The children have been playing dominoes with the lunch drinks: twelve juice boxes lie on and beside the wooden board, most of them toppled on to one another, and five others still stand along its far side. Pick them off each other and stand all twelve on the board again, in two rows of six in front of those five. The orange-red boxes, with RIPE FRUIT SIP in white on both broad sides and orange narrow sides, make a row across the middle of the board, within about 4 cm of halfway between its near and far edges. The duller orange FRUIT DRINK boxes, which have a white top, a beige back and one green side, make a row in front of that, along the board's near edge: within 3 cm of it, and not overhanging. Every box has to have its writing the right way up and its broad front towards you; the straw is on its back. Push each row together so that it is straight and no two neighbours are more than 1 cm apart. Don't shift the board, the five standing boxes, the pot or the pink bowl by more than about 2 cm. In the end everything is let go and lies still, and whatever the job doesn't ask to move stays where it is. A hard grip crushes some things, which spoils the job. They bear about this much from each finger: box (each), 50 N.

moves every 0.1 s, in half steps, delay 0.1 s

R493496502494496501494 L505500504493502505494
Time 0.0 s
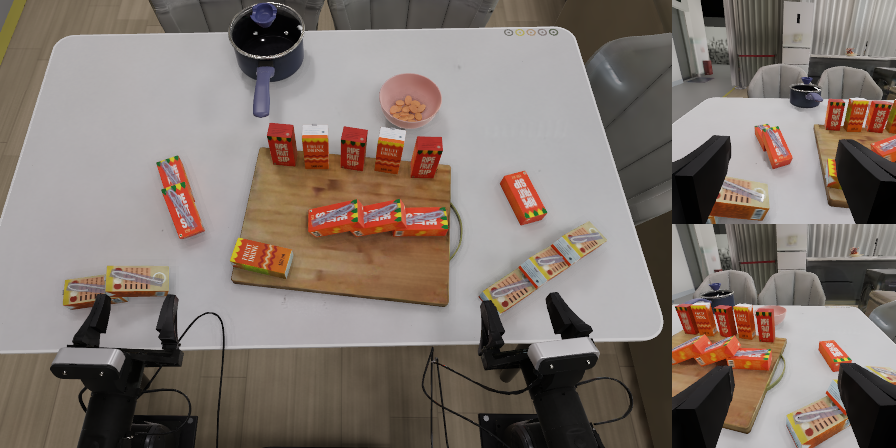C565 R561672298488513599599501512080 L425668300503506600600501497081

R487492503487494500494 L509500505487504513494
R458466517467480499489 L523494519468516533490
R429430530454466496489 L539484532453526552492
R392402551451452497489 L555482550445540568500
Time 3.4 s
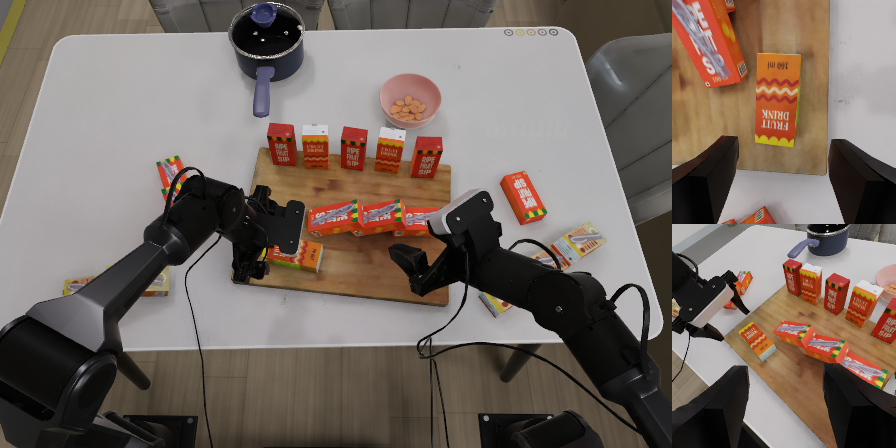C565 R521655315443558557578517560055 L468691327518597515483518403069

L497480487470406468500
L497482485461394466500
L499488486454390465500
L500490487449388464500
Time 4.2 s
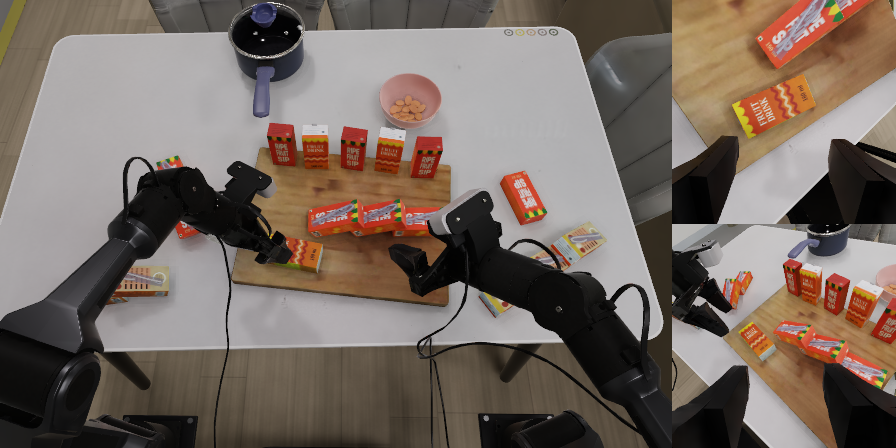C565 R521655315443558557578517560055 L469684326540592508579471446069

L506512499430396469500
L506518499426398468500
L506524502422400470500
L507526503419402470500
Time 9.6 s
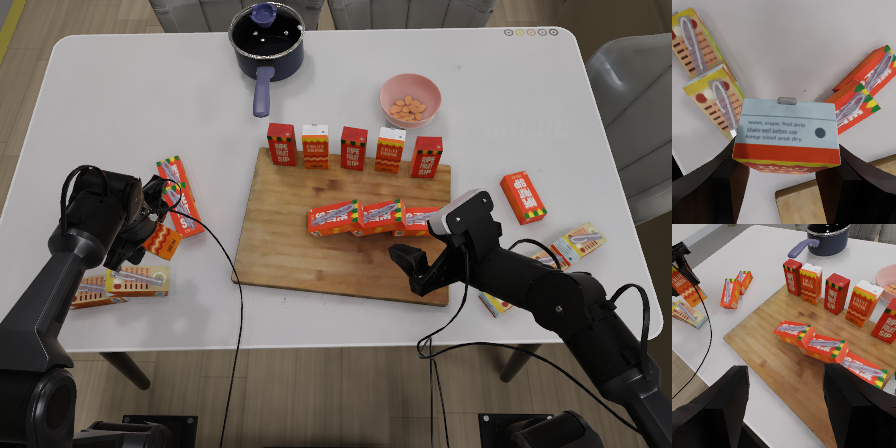C565 R521655315443558557578517560055 L415682332477595522536488592048

L343450648541464580500
L379494639528472567500
L409530619516482557500
L438562579497494542500
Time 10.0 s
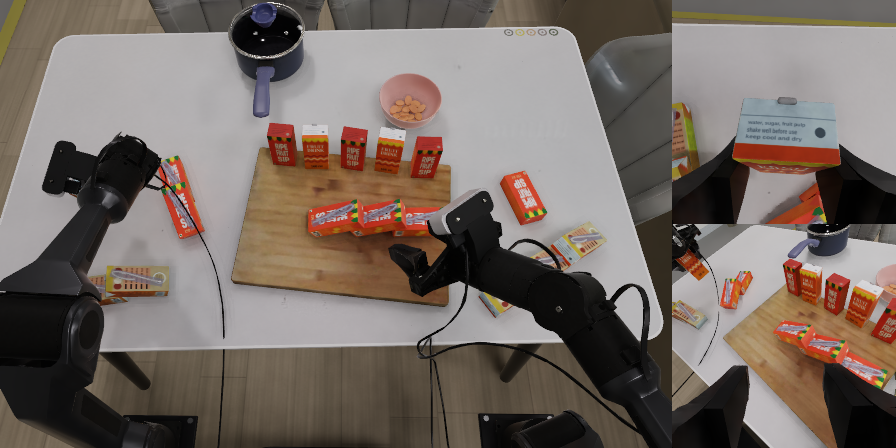C565 R521655315443558557578517560055 L394683351441578522517485597048

L455574549485502531500
L471546533488510521500
L478518531493514518500
L479484532502514517500
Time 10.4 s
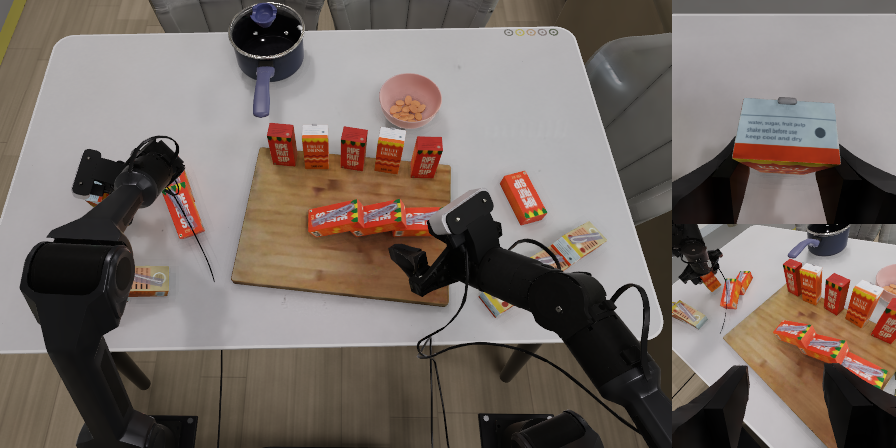C565 R521655315443558557578517560055 L390701355435575510512497599048

L481468533506516515500
L479460532507516516500
L479460532507516516500
L479460532507514516500
L480460530507516516500
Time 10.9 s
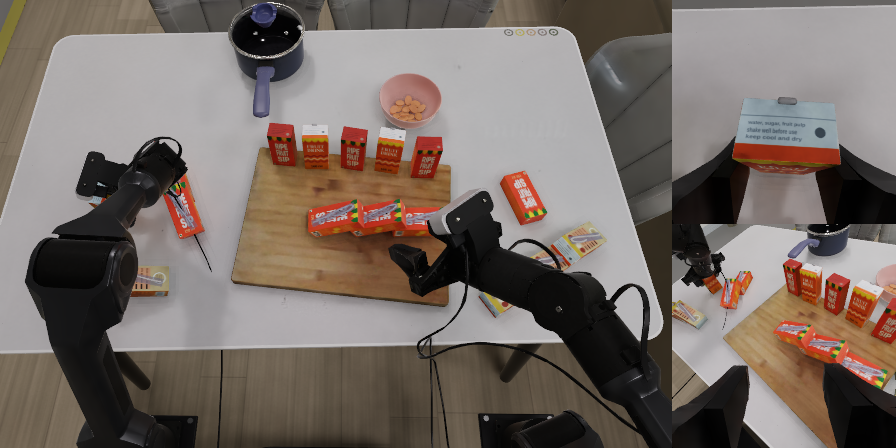C565 R521655315443558557578517560055 L390702355434575509512498599048

L480464528506514515500
L484470520506512512500
L486474514504508508500
L491480508502504507500
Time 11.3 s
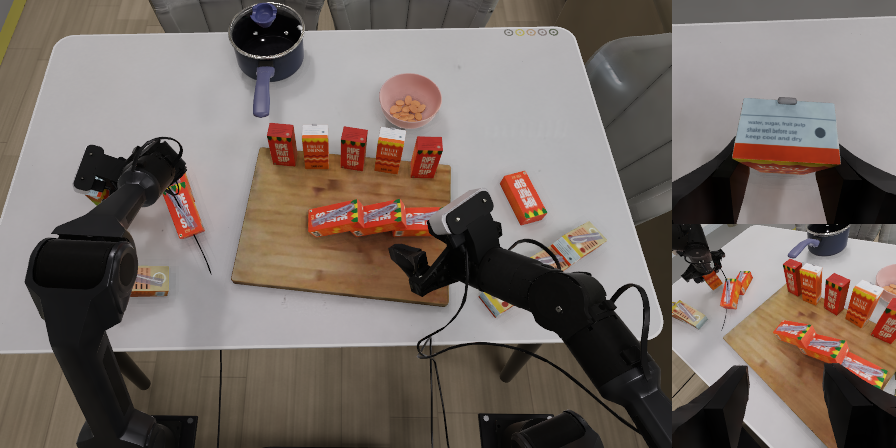C565 R521655315443558557578517560055 L389700358432572514517496598048

L495490503
L497494500
L497496497
hold
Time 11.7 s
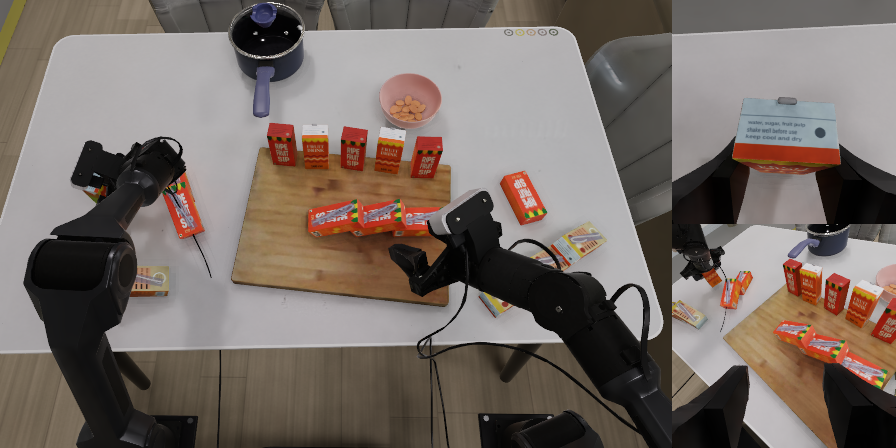C565 R521655315443558557578517560055 L388698359431570516519496598048

hold
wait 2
R493500505501494493513 L497508497
R484502510500486487513 L494518498496498499500
R454506537501466470507 L494530498493498499500
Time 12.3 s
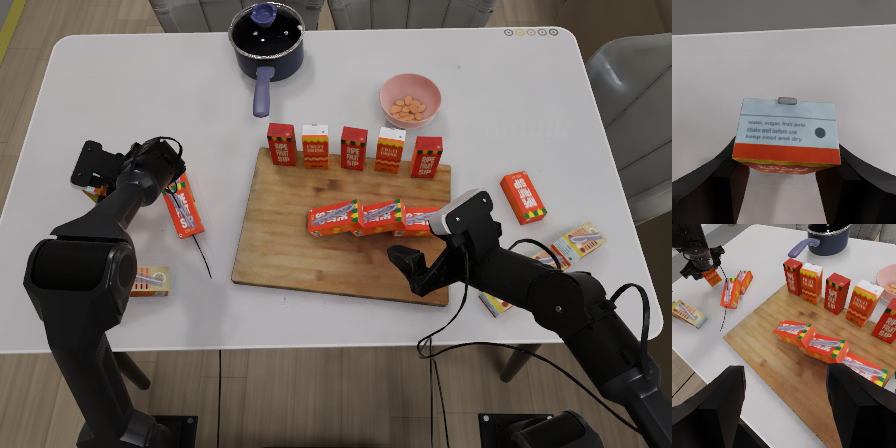C565 R521655315443559557577516561064 L388698359430570516519496598048

R431510563501450454500 L495542496492498501500
R412528583503438446500 L497544495490496500500
R406546591504432441500 L497536495493496499500
R407568586505432440500 L497524497
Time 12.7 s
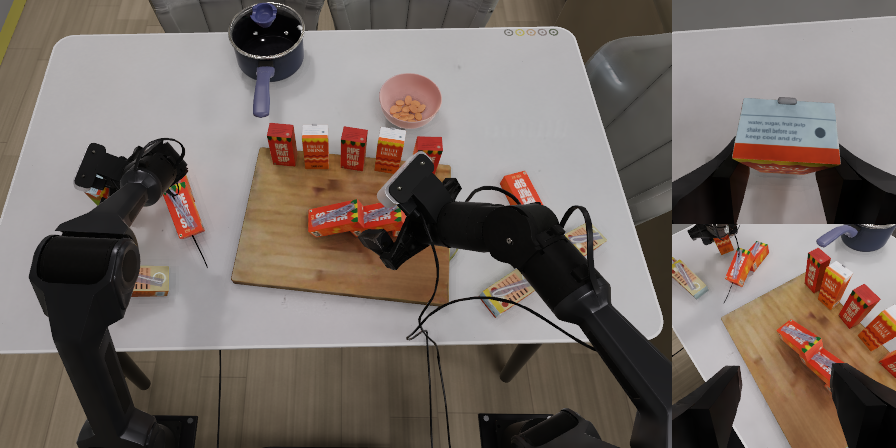C565 R509659326444573540559501580068 L388702359430570514519499598048

R413580579505432443500 L497518495
R426592566506436445500 L499512494498498499520
R436596556504440447500 L499510494498498499520
R454578537504452457500 L511490493504502498511
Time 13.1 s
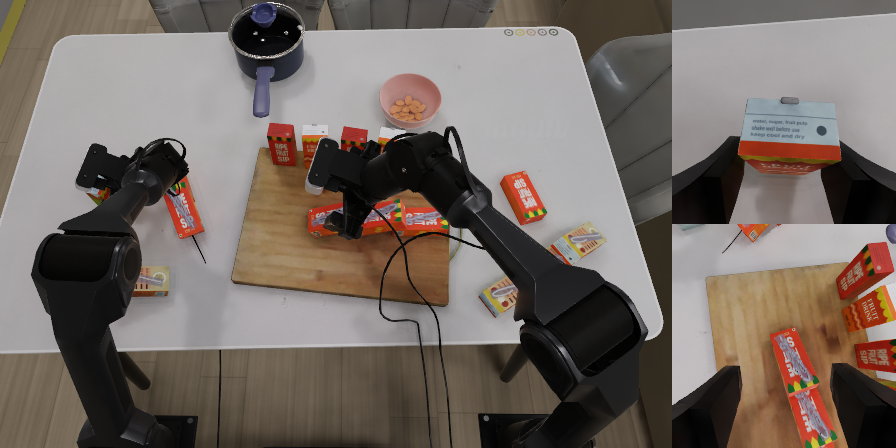C565 R494676340458588521523488597068 L388702359430570514519499598061

R471556523505462465500 L522468492507504498500
R491516511505476481500 L536448491508510493500
R503484503506486489500 L549442493506518489500
R508466499507494495500 L568444483494536482500
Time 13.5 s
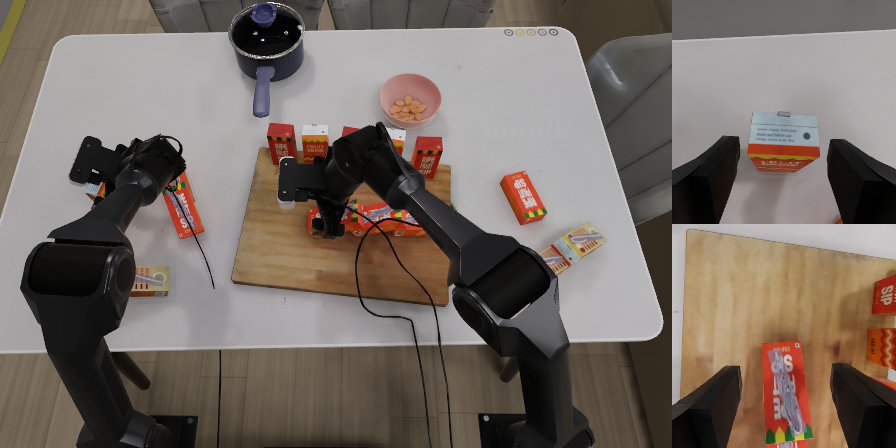C565 R488691344470595512502488599068 L390693360431569520522493597067

R510460498507496498500 L584452476482554478500
R511462496507498498500 L572502468471554479500
R511464496507498498500 L555548467465546482500
R506464499506500502500 L530562476472528487500
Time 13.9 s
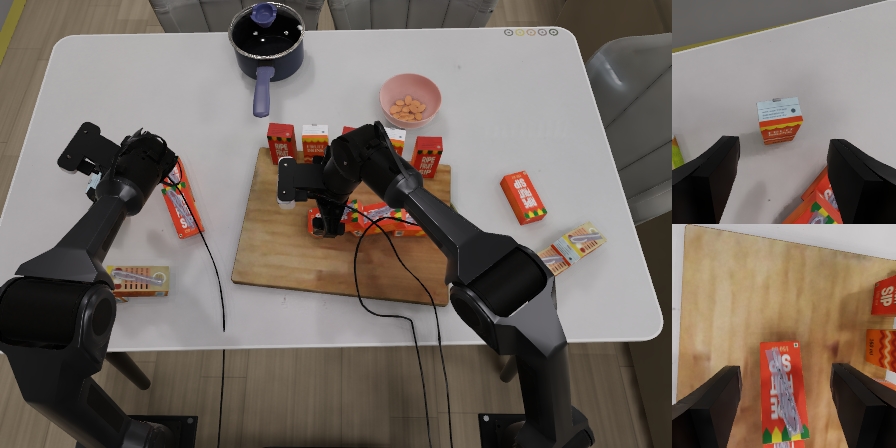C565 R488691345471595513500487599068 L399683355442577529543498590067

R500468503505502507500 L517550485482514493500
R497482503503504505500 L511534496492506494500
R497490503 L510530500497504495500
R496492502 L512530502497502495500
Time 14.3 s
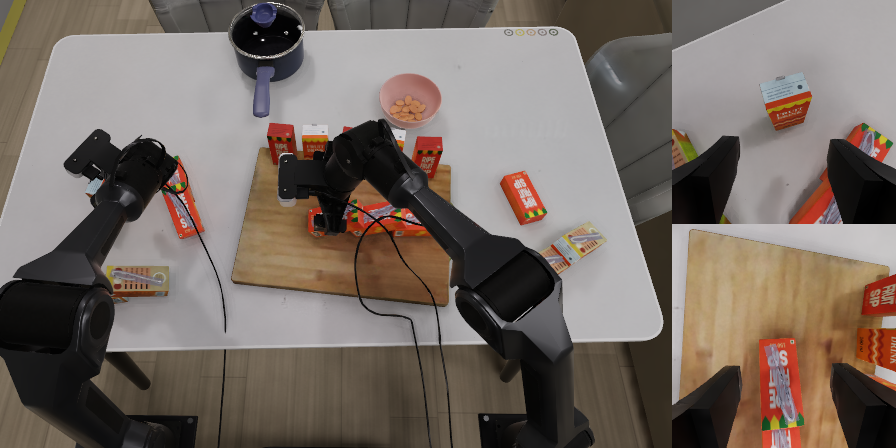C565 R489687345471594514500485599068 L401686352446580526550506586067

R497492503 L512530502498502493500
R497492503 L512528502498502493500
R497494503 L512528502498502493500
R499496502 L510526503498502493500
L507522503
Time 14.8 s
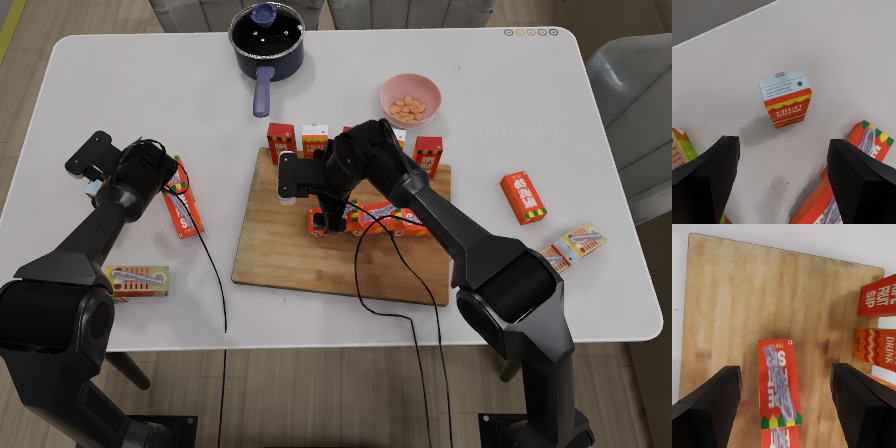C565 R488686345470594516501484599068 L401687352447580526551506586067

L504516501
L500510500
L500504500
hold
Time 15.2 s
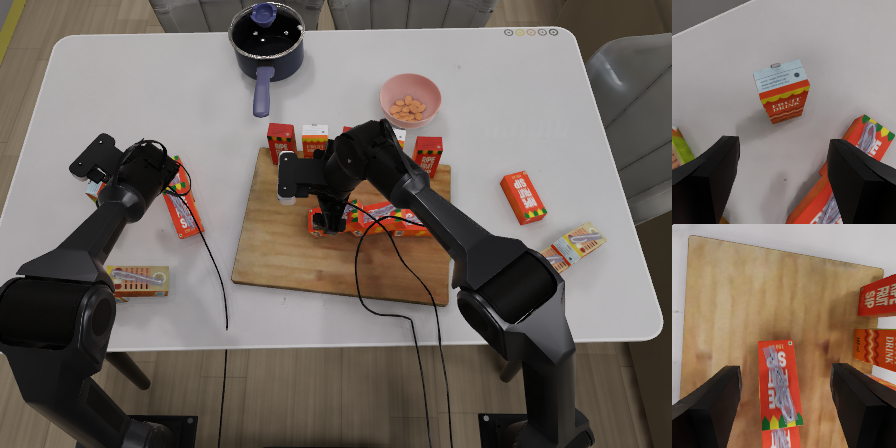C565 R488686345469594516502484599068 L402689353448582526551505586067

hold
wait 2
R499518502497498497500 L507490501499508504494
R499534502494498495500 L514480499499516507494
R495566503489498491500 L538448495499546517490
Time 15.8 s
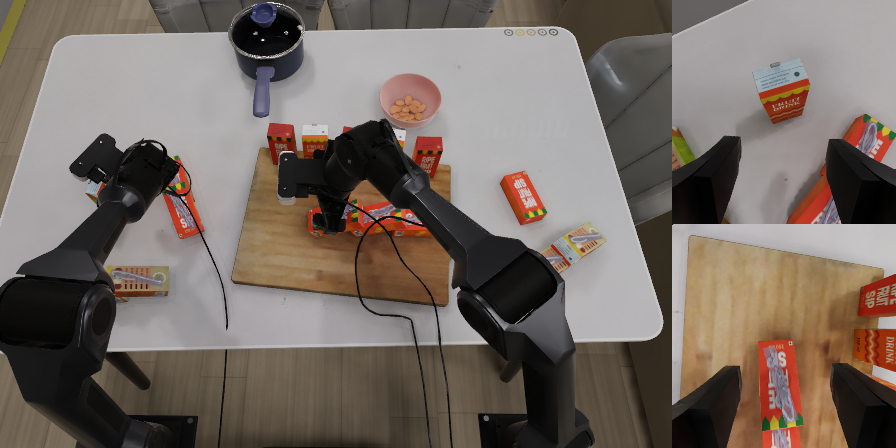C565 R488687345470594515502484599068 L402690352448582525552507585063

R490590502486496489500 L562412494503572525492
R486594501486496489500 L587392485499596536500
R484588500488496490500 L599392477499606543500
R487558500492496494494 L601410468494610552500
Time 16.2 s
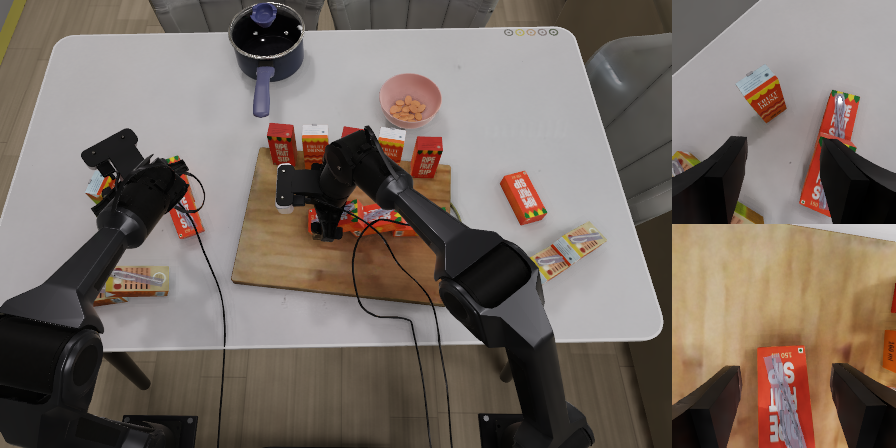C565 R488700345475596508501492600068 L412678349452576544579517559055

R490534500495496496494 L601426464494608555500
R494514501498496499489 L603446462493606559500
R496504499498498499489 L603460462492606561500
R497502497498498499489 L606478462491604565500
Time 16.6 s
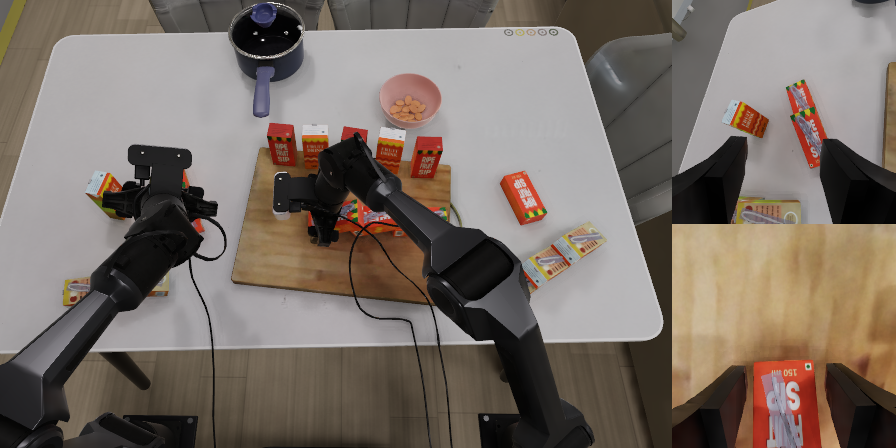C565 R486706345476597506500494600056 L428667342465567565590544503055

R497504497498496499489 L607492461493602566500
R500504497498498499489 L610508460493600569500
R500504497498498499489 L610518460493598569500
R500488497500498500489 L609532457493598569500
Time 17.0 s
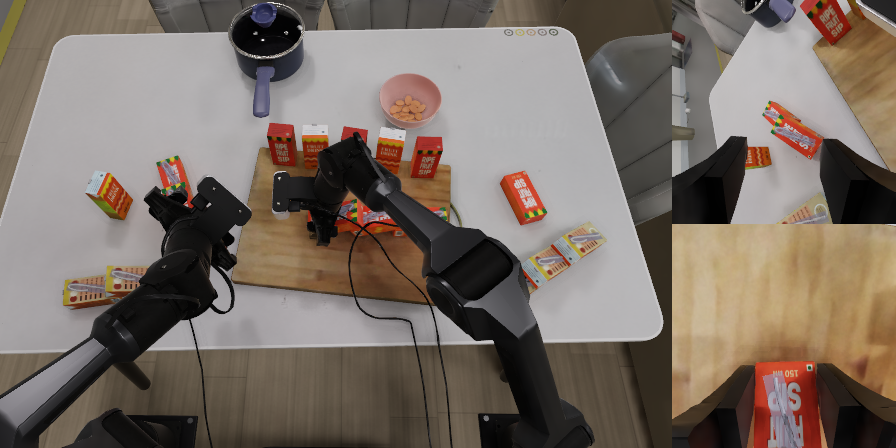C565 R486705346476597506500494600043 L444668333482563576555570455055

R500470497503498503489 L610542453493596572500
R496440502508506509494 L608552449493594572500
R492410507510514516494 L607560445494592570500
R480386515506542531494 L588560453495576560500
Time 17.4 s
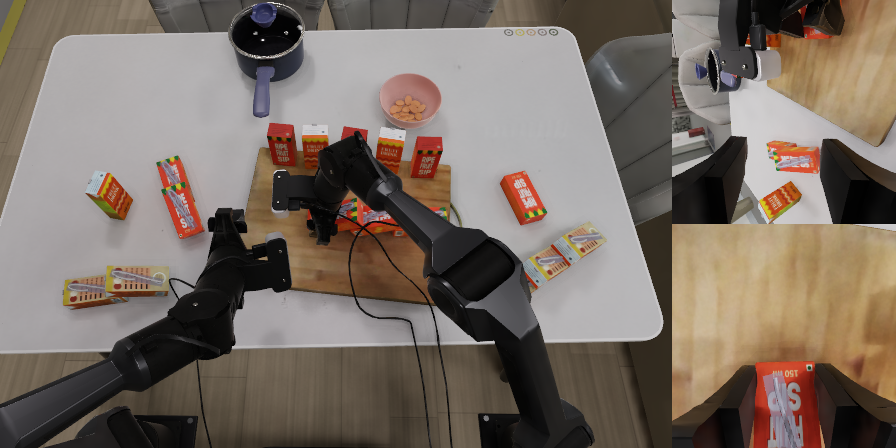C565 R486703346474596507501493600041 L461674325500563577495577437055

R468378523497566544505 L568554460497560549500
R451398516477586554500 L542536477498536532500
R439418512461594558500 L523522488499518517500
R423450497443592557500 L512512494499508507500
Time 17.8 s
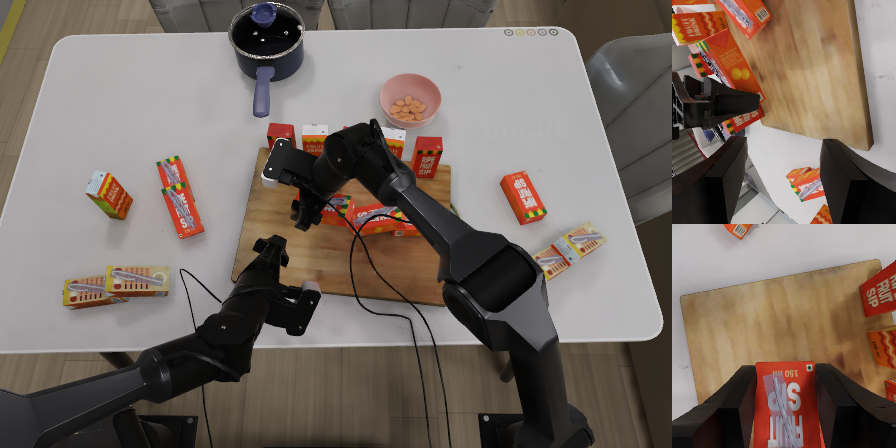C565 R479689346460591513536503593041 L470681319509566574457570443055

R410474487431586557500 L508510499
R401508473419578552500 L507510498
R395530464411570546500 L506508499
R410530468421556537500 L506508499
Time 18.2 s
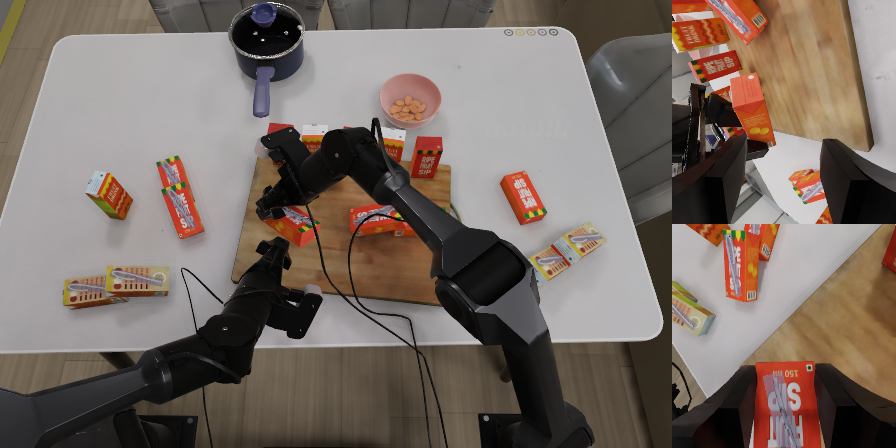C565 R466689343443582502568546556041 L471681318510566574455570444055

R423520471435544529500 L506508499
R455496482462524521500 L497506500499496502500
R481480492481510513500 L490502502498490499500
R491468498495504509500 L489498504498490499500
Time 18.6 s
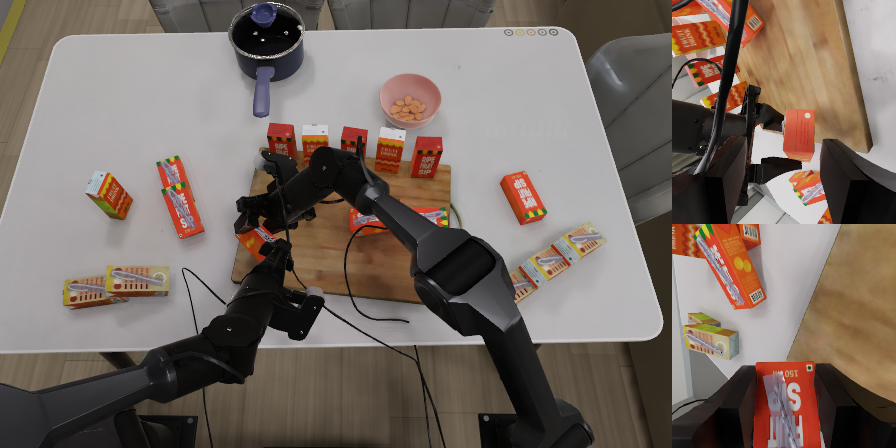C565 R456698339434575490572566521041 L472683318510567574454569444055

R493468497498502509500 L490498502500492500500
R493468497498502509500 L490498502500492500500
R491468498498502509500 L493496502498494499500
R491468498498502509500 L493496502498494499500
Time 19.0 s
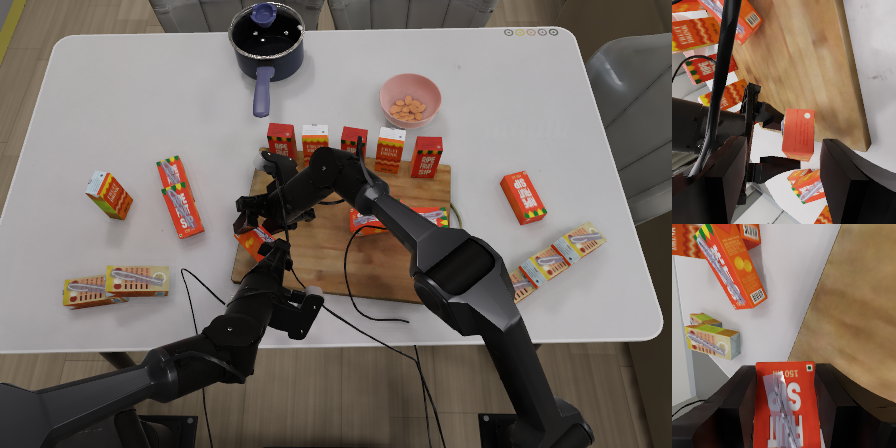C565 R456698338434575490572566520041 L471683318509567574454568443055

R493468497498502509500 L493496502
R494470498499502507500 L495494503
R496476499 L496494505
R498486499 L497496503
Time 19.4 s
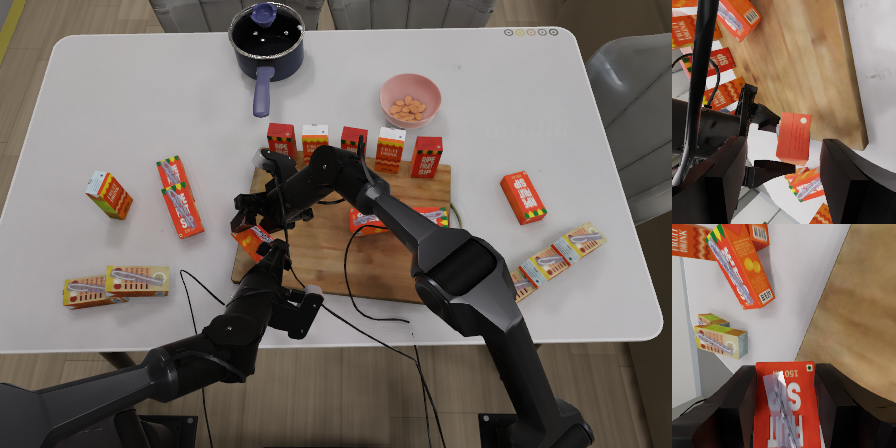C565 R455695338432573490570568519041 L470683318507567573455568442055

R500496500
hold
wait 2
L494512511499496504500
L490526522497492510500
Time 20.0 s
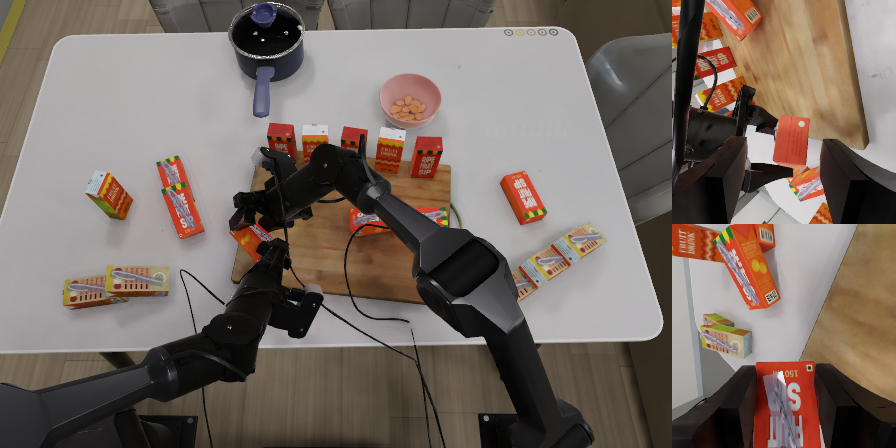C565 R455694338431572490570569519041 L470683318507568573456568442055

L487544538492488516500
L488554550491488521500
L491542539493492518494
L495528525496496512494
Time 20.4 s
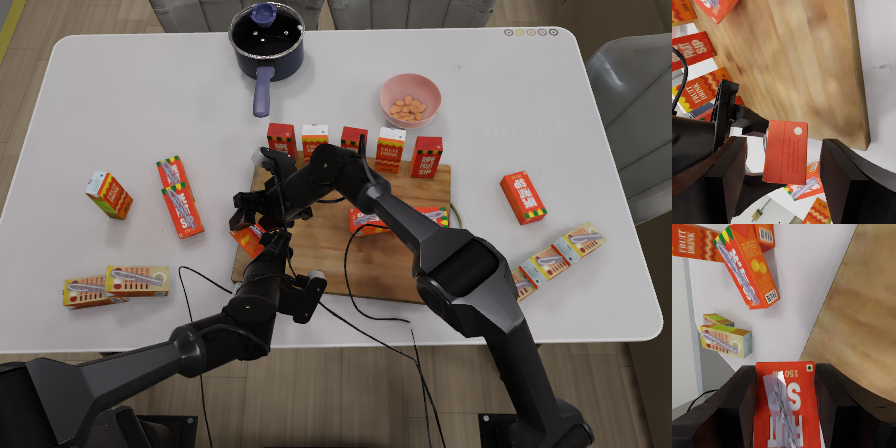C565 R455694338431572490570569519041 L468690324496571570454561436053

L497512513498498506489
L498502506500500503489
L497500503502500501489
L497500500502500501489
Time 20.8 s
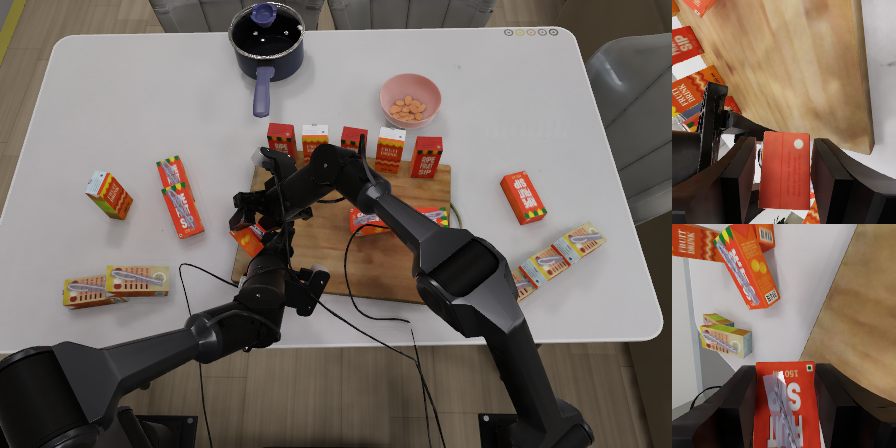C565 R455694338431572490570569519041 L468692326493572569453559434039

L497500500502500501489
L497500500502500501489
R501498498500500500532 L497498500502500501489
R504498498500500500532 L497498500502500501489
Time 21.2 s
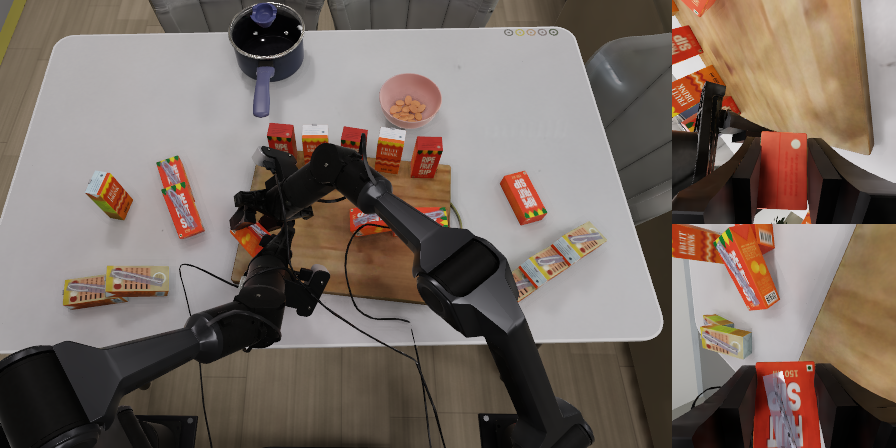C565 R455693339431572491570569519047 L468692326493572569453559434030

R523486503498504499519 L497498500502502501489
R542478508497508497500 L497498500500500500494
R566464520488526498500 L487492503498492499494
R584454527479540501500 L479482506495486496494
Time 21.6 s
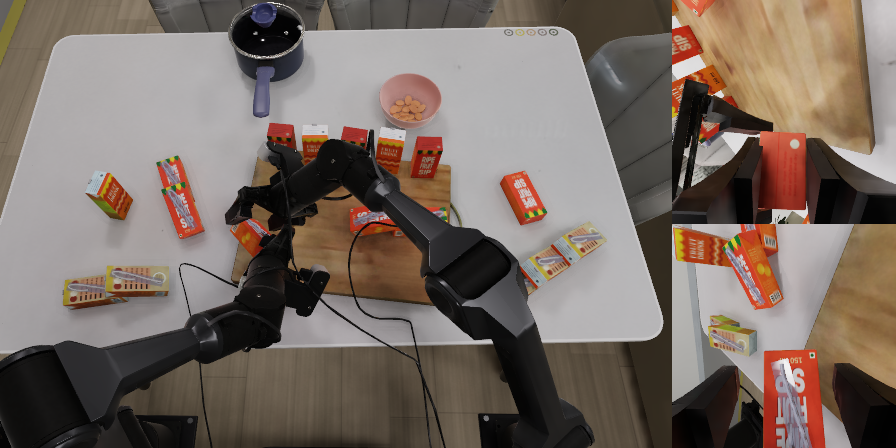C565 R459689339430571492570570516072 L468692327493572569453559434029

R613448530462564503500 L464466512477468487505
R634444532452582505500 L458452517462456480500
R654452517442596507500 L489452514442460461500
R662460503438600509500 L523460506427472444500
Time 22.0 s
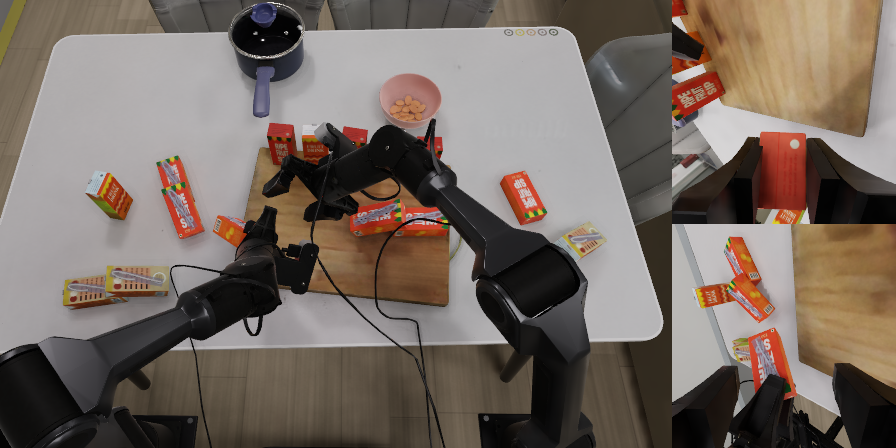C565 R477676343428569504567571476072 L461688329484581556472551419029

R655480484439596512500 L583460518428498418500
R644494475440590513500 L626452535434516397500
R600512478454564509500 L641438568458528386500
R564522488468542505500 L638424594478530381500
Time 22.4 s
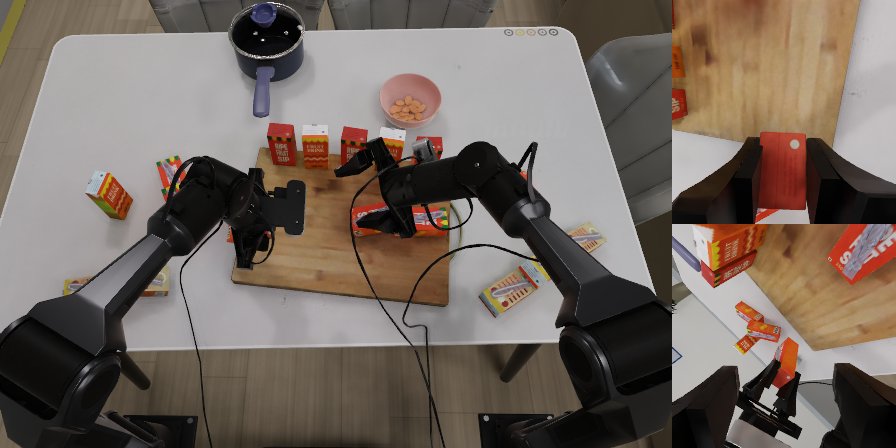C565 R503667340430568522534559427072 L469683333516598516492517402029

R530530498482520500500 L605458583488520407500
R515536504487510497500 L575494563489510434500
R506540502489500494500 L552504537493502461500
R504542495491494492500 L542496524499498476500
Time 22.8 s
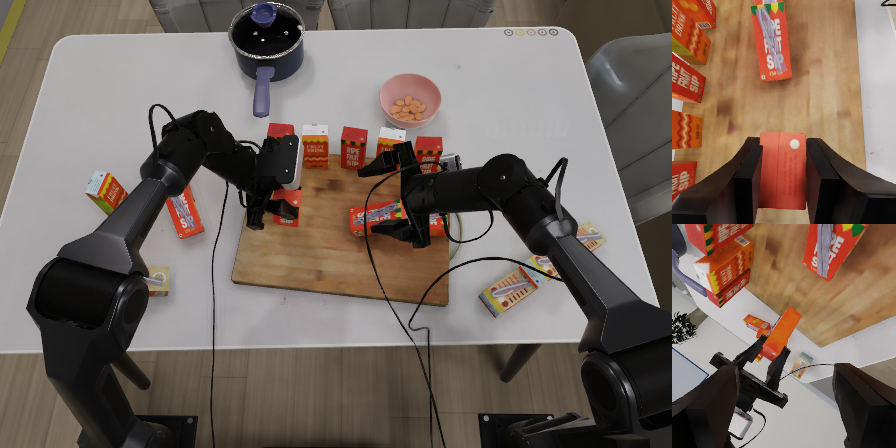C565 R508665338430567526522554419072 L479685344551586499488507401029

R504542495492494491500 L539472519505496478500
R503542497492494491500 L537456517508494478500
R503542500493494492500 L537452515510494478500
R503542500492494494500 L537450515510494478500
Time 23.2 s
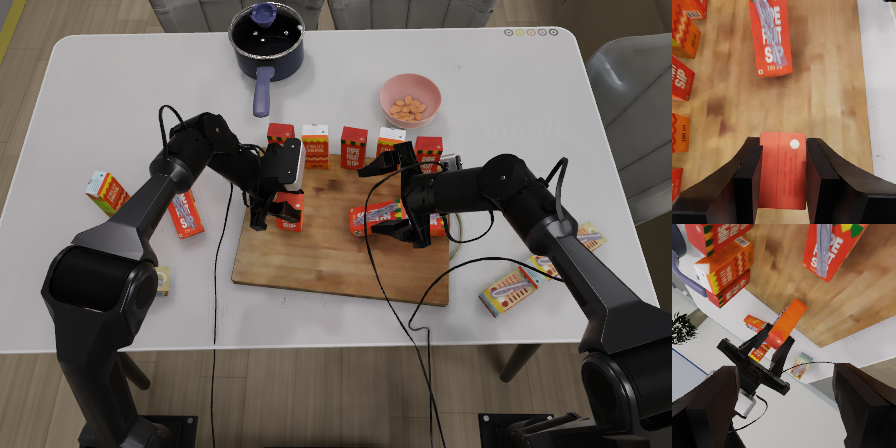C565 R508665338431567526522554419072 L480690345552585496487503401029

R503542500492494494500 L537450515510494478500
R503542500492496494500 L536450513509494476500
R503538500492496494500 L534454512508494478500
R503530500494498495500 L528460507507496482500
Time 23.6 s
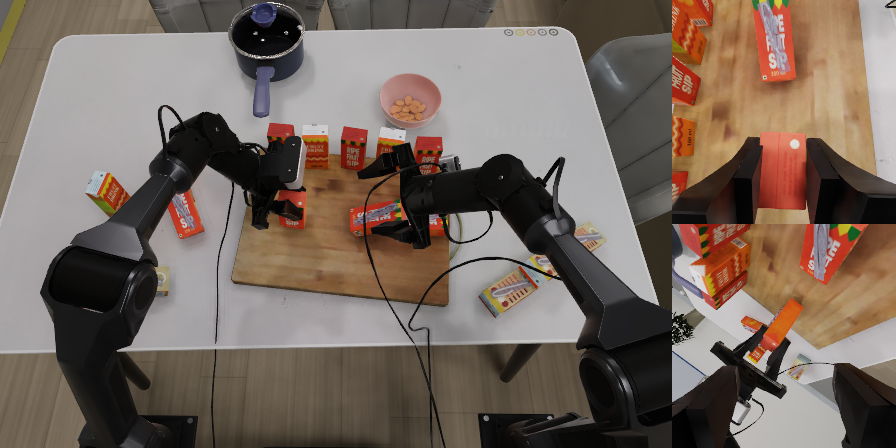C565 R508668338431568524524553419072 L481688346555584498488506401029

R501516498 L521470506504496488500
R501506498 L513482503501498493500
L507492501
L506496499
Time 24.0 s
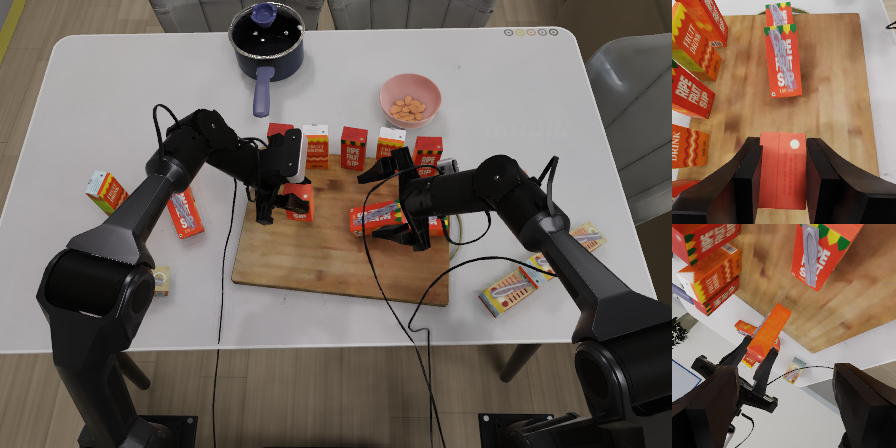C565 R508670338432570523525551418072 L484684347559581501490509401029

hold
hold
hold
hold
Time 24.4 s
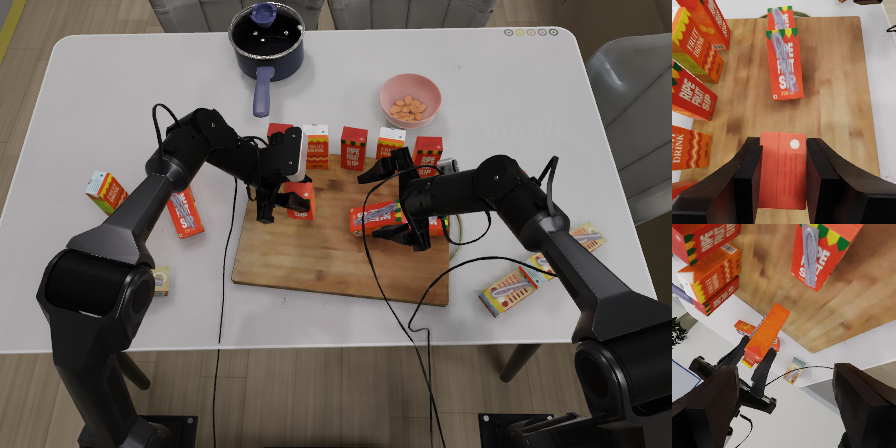C565 R508670338432570522525551418072 L484684347560580501490509401029

hold
L500502497
L500502497
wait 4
R513502506504500495500 L501512498497500500500
R526504509508498491500 L500522497494500501500
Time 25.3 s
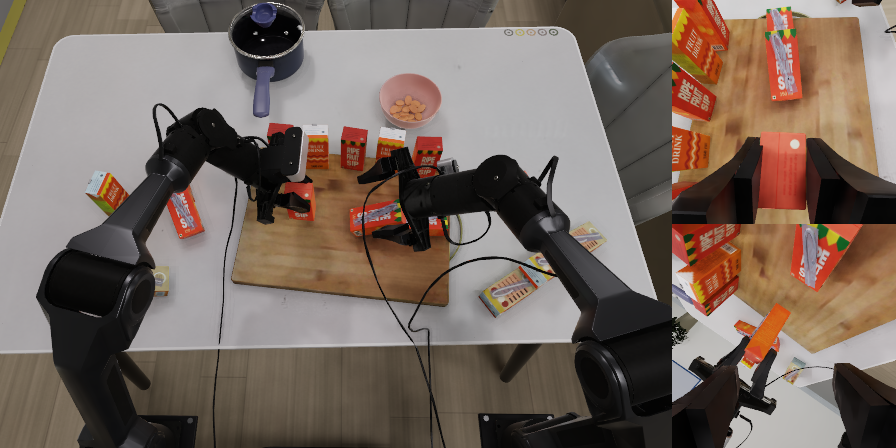C565 R509671338432570522526551418072 L484683347560580501490509401029

R572506522519500480500 L501534496493500502500
R610504536531502468500 L501546496490502502500
R638498540537502461500 L501548496489502504500
R643494539540502458500 L500548497489502504500
